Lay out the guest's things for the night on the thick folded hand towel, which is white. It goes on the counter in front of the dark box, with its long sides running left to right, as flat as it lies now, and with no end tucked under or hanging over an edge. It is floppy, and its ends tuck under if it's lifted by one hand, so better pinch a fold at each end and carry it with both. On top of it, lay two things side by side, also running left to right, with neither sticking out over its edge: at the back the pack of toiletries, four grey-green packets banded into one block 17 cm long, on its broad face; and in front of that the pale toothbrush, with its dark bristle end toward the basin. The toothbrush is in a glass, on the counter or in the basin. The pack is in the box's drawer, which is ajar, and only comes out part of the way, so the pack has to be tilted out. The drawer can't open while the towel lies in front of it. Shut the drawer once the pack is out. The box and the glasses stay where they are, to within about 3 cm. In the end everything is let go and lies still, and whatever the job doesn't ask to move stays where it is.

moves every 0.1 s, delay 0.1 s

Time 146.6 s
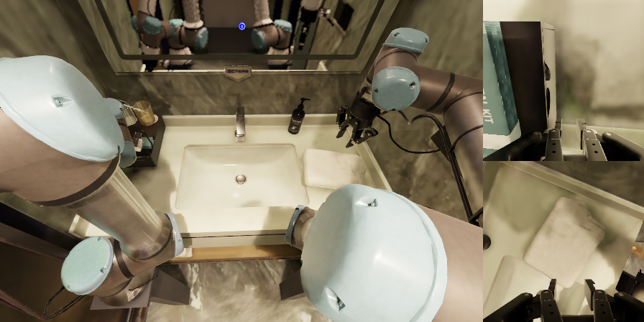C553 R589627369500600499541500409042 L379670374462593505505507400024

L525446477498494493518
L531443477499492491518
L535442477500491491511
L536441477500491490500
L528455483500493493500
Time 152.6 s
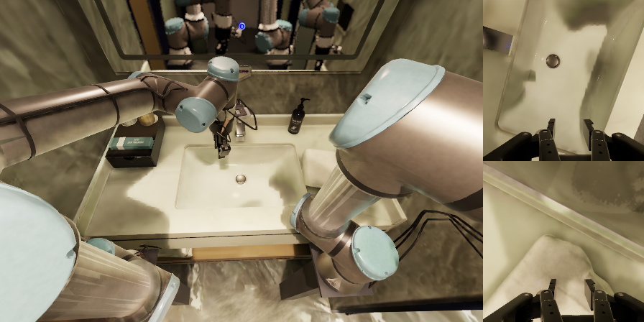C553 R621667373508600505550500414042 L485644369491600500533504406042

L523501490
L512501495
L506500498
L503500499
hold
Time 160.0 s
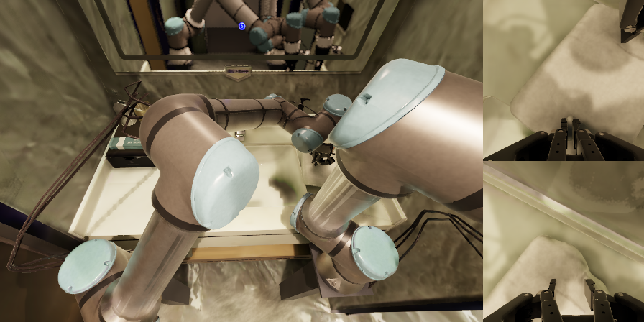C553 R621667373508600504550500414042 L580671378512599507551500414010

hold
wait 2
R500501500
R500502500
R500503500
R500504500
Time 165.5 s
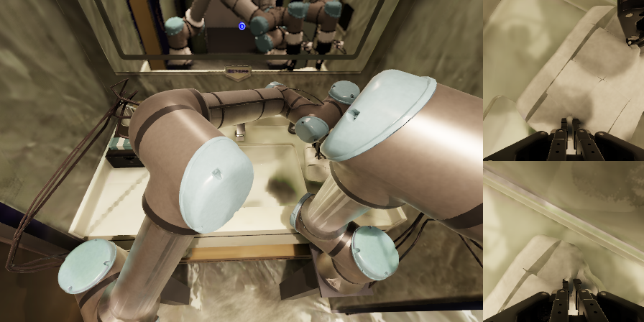C553 R621661373508600505550500414009 L580660379512599507551500414009

L500502500
L500502500
L500502499
L500503499
L499503499
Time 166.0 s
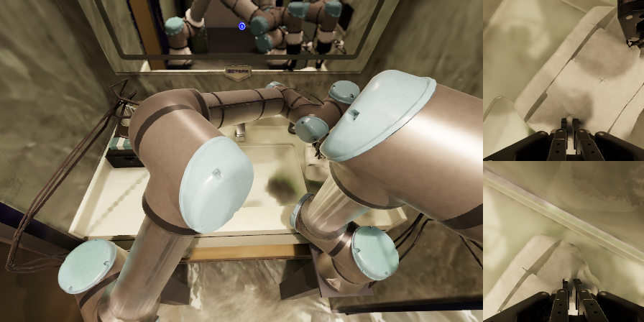C553 R621661373508600505550500414009 L581660379512599507551500414009

L499502499
L500502499
hold
hold
hold
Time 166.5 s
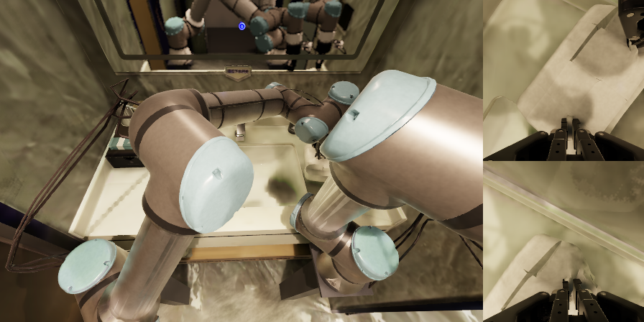C553 R621661373508600505550500414009 L581661379512599507551500414009

hold
hold
hold
hold
hold
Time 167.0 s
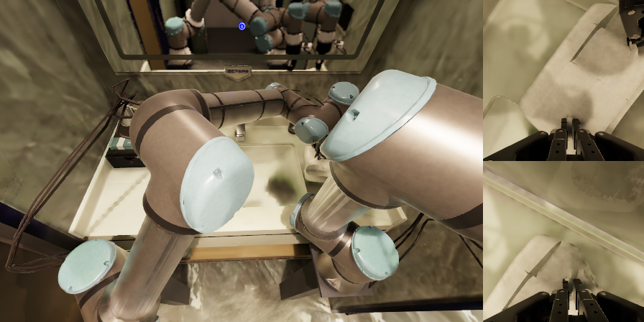C553 R621661373508600505550500414009 L581661378512599507551500414009

hold
hold
hold
hold
hold
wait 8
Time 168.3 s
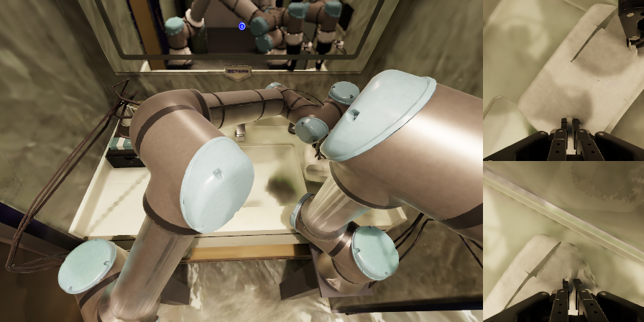C553 R621661373507600505550500414009 L581661379512599507551500414009

hold
hold
hold
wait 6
R496497498 L494497497
R491495496 L489495495
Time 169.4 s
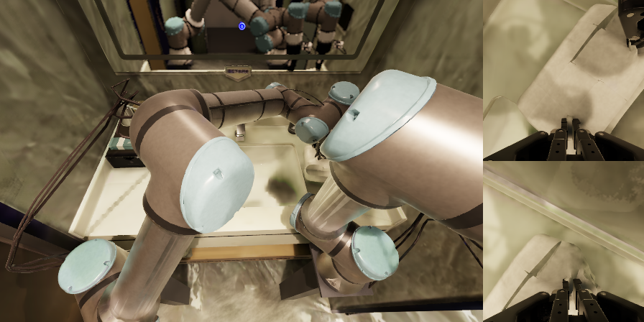C553 R621661373507600505550500414009 L581661379512599507551500414009

R486492494 L485492493
R483492493500499499491 L483492492
R481492492 L481492492500499500491
R480492492 L480492491
R479493491 L479493491
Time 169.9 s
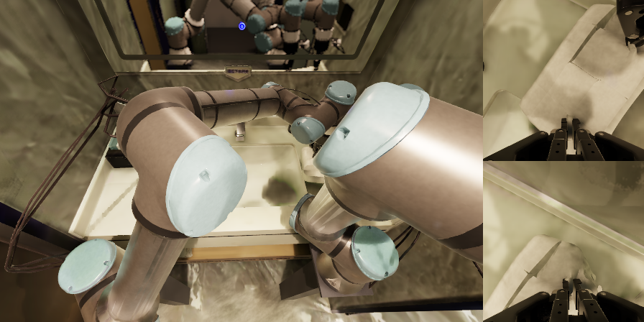C553 R617658371508600505551500414009 L576659376512599507551500414009

R478493491500499500491 L478493491500498500491
R478494491 L478493490
R478494491 L477493490
R480495492500499500491 L479494491
R480496492 L479495491
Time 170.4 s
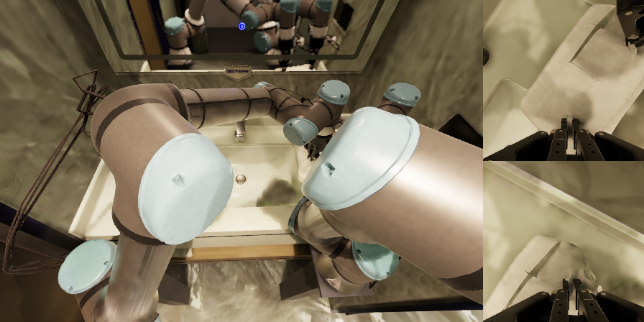C553 R611656369508600505552500414009 L570657374512599507552500415009

R479497492500498500491 L479497491
R479498491 L478498491500499500491
R478499491 L477499491
R477499491 L477499491
R477500491 L477499491
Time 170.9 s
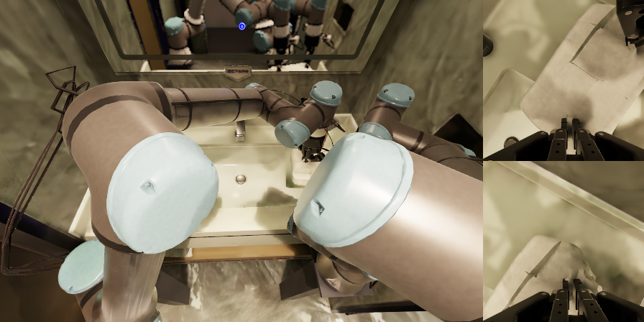C553 R605655367508600505553500415009 L564656371512599507553500415009

R479500492 L479499492500499500491
R479500492 L479500491
R479500491499499500491 L479500491
R479500491 L478500491500498500491
R478500491 L478500491
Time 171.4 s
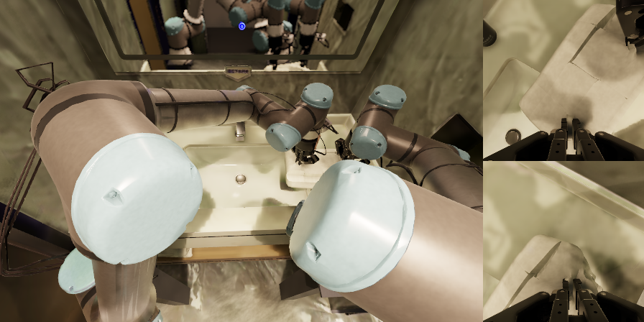C553 R598655364508600505553500415009 L558656368512599507553500415009

R478500491 L477499490
R477500491500499500491 L477499490
R479500492 L479499491
R479500491 L479500491
R479500491500498500491 L478500491500499501491
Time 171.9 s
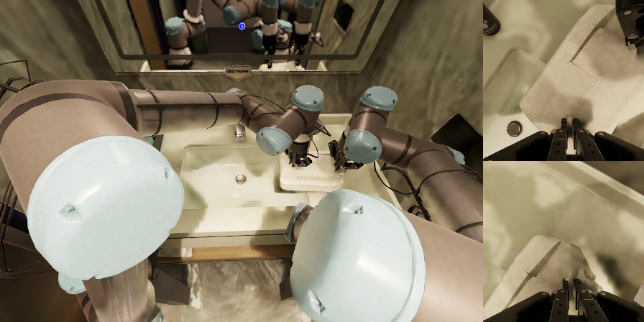C553 R592655362508600505554500416009 L551655365512599508554500416009

R478500491 L478500491
R477500491 L477500491
R477500491 L477500491500499500491
R477501491 L477500491
R478501492 L478500491500499500491
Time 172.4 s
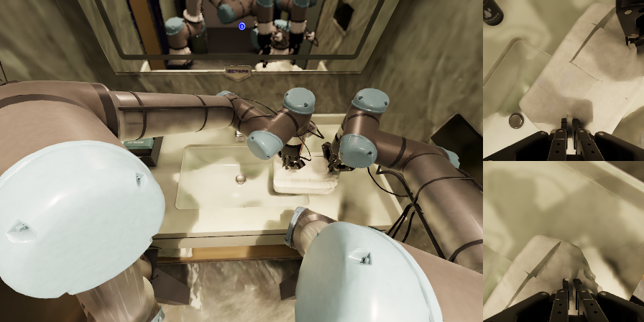C553 R585655360508600505555500417009 L544655362511599508555500417009

R478501492 L478500491
R478500491500499500491 L478499491500498500491
R478500491 L477499491
R478500491 L477500491
R477500491500498500491 L477500491
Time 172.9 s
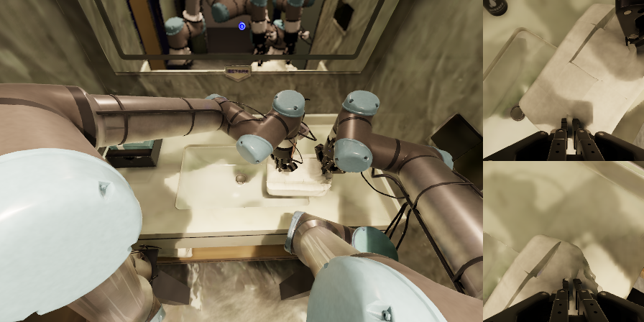C553 R578655357508600505556500417009 L537655359511599508556500417009

R477500491 L477500491
R478500491 L478500491
R478501491 L478500491499499500491
R478501491 L478500491
R478501491 L478500491
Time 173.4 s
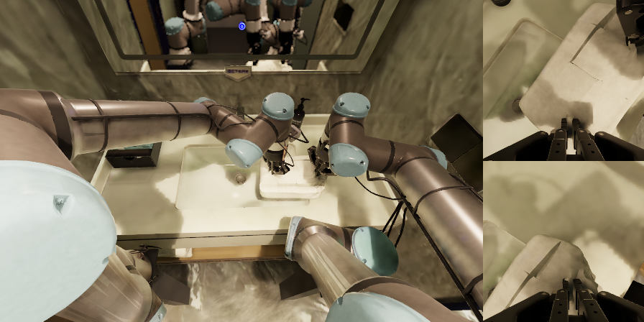C553 R572655355508600505557500418009 L531655357511599508557500418009

R477501491499499500491 L477500491
R477500491 L477500491500499501491
R477500492 L477500491
R478500492 L478500492
R478500493500499500491 L478500492
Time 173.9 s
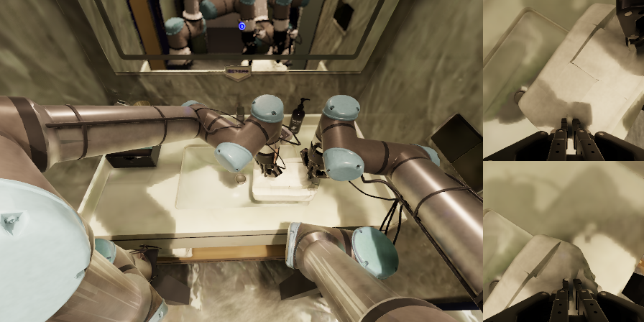C553 R564655352507600505558499418009 L524655354510599507558500418009

R478500493 L477500492500499500491
R477500493 L477500492
R477500492500499501491 L476500492
R477500492 L477500491500498500491
R477500492 L477500491
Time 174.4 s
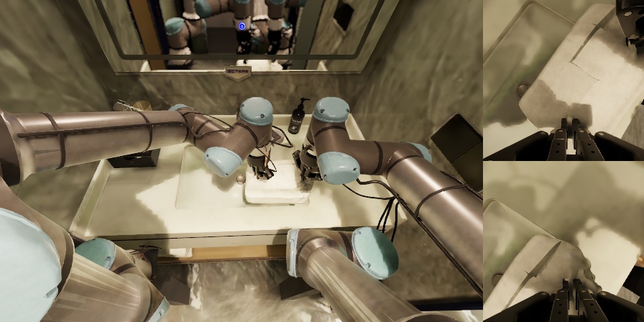C553 R558655350507600505558500419009 L517655351510599508558500419009

R478500493500499500491 L478500491
R477500493 L478500492
R477500493 L477500492
R477499493500499500491 L477500492
R477499493 L476500492
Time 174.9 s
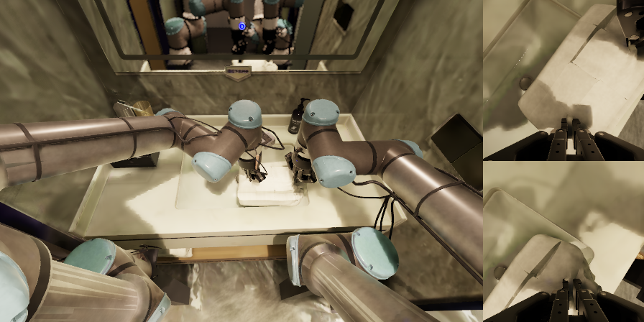C553 R552655348507600505559500419009 L511655349510599508559500419009

R477499493 L476501492499499500491
R476500493500499500491 L476501491
R478500494 L478501492
R478500494 L478501492
R477500494500499500491 L478500492
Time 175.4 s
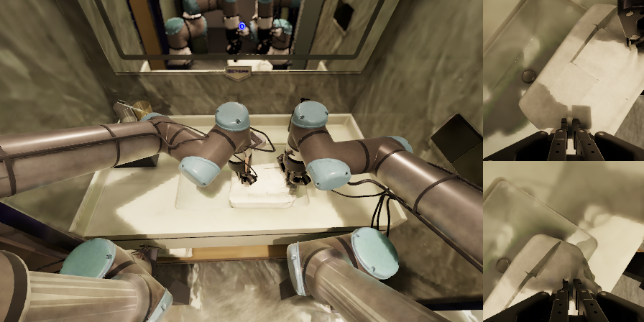C553 R545655346507600505559500420009 L504655347510599508560500420009

R477500494 L477500492500499501491
R476500494 L476500492
R476500494 L476500492
R476500493500499500491 L476501492
R478499494 L477501493
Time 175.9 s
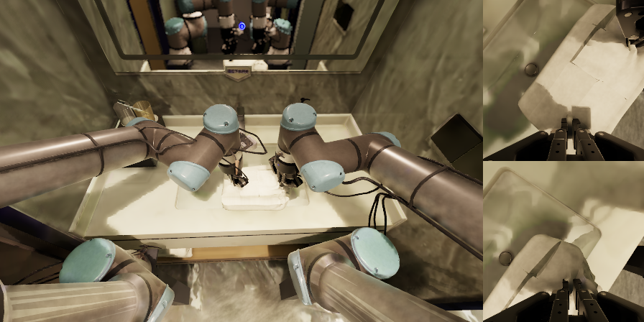C553 R538655344507600505560500420009 L497654344510599508560500420009

R478499494 L477501493
R478499494 L477501493499499500491
R477500494 L477501493
R476500494500499500491 L476501492
R476500494 L476501492
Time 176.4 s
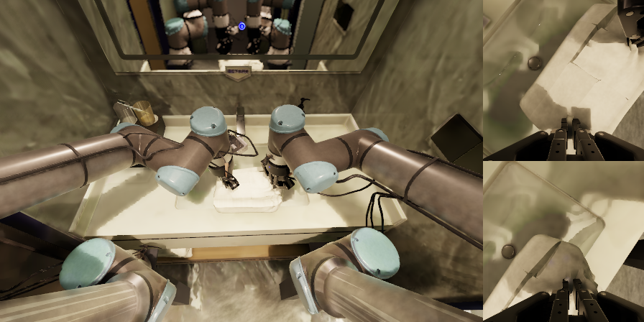C553 R531655342507600504561499420009 L490655342510599507561500421009

R476500494 L476501492
R478500495 L478501493
R478500495 L478501493500499500491
R477500495500499500491 L478501493
R477500495 L477500493
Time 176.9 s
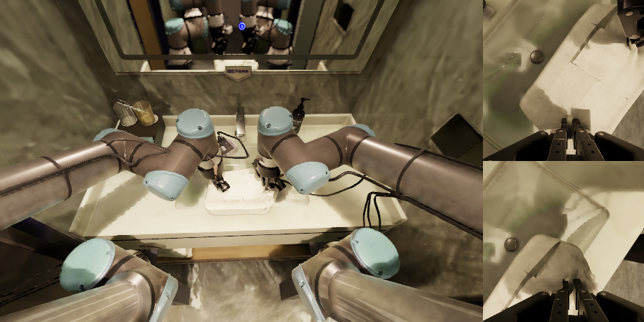C553 R525655340507600504561499421009 L483655340510599507561500421009

R476500495 L476500493
R476500494 L476500493
R475500494 L476501493499499501491
R477500495 L478501493
R477500495500499501491 L478501493
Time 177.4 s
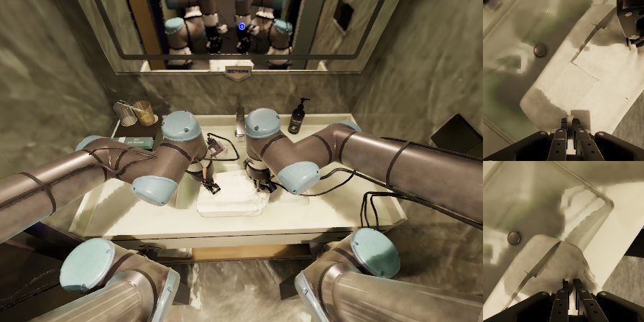C553 R518655338507600504562499421009 L477654338510599508562500421009

R477500495 L478501494
R477500495 L477501494
R476500494 L476501493
R475500494 L476501493
R475500494 L476501493
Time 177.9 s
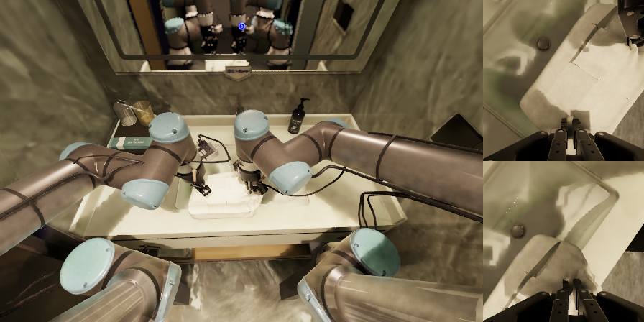C553 R511655337506600504562500422009 L470655337509599507562500422009

R477500495 L478501494
R477500495 L478501494500499500491
R477501495 L477501494
R476501495 L477501494
R475501495500499500491 L476501493
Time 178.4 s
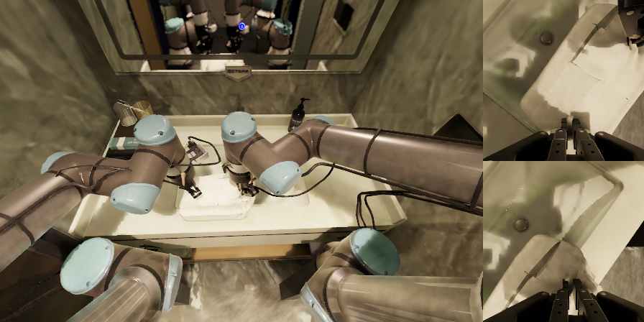C553 R504655335506600504562500422009 L463655335509599507563500422009

R475500495 L476501493
R476500495 L477501494
R478500495 L478501494499499501491
R483500496 L483501495
R484500497 L485501496
